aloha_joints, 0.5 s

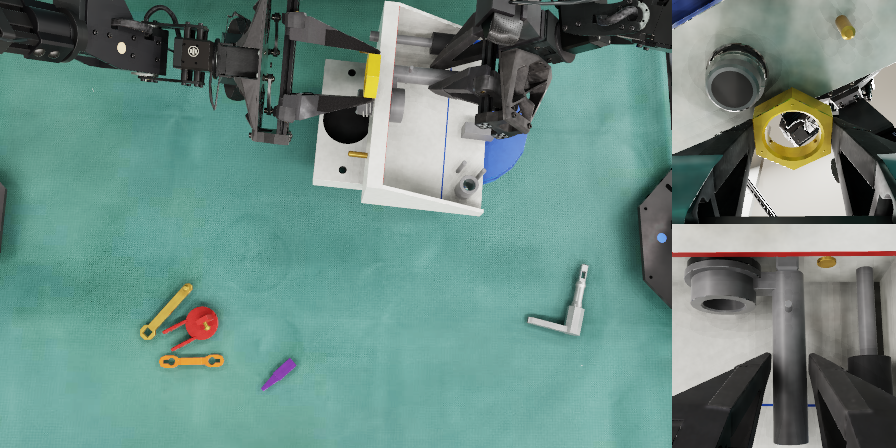R joints -34 -10 45 57 25 -73, 151 -113 135, 5 70 -72, 99 -11 -4, 17. L joints 28 18 37 38 -61 -176, 134 -29 174, -7 -100 -1, 90 -7 43, 42. Camera -143 22 801, 20 -4 -98, 2 -100 4
[0.487, 0.317, 0.644, 0.665, -1.063, -3.064, 0.59, -0.590, -0.175, 0.780, 0.988, 0.429, -1.275, 0.24]

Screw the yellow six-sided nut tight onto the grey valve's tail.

[0.489, 0.318, 0.643, 0.666, -1.062, -3.064, 0.00, -0.548, -0.191, 0.782, 0.876, 0.368, -1.173, 0.00]
